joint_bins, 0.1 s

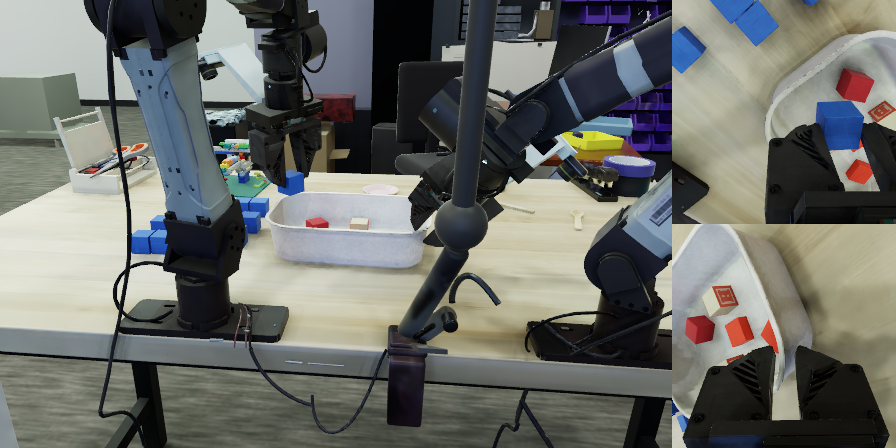R joints 64 59 27 -20 24 94, 193 -28 58, 62 32 -72, -40 -66 -64, 16. L joints -16 77 67 -70 -4 -67, 250 188 127, 18 2 -98, 77 -63 13, 30. Camera -547 22 349, 93 10 -36, 11 -99 0

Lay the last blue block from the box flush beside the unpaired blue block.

128 128 128 128 128 128 43 133 122 123 125 127 119 48
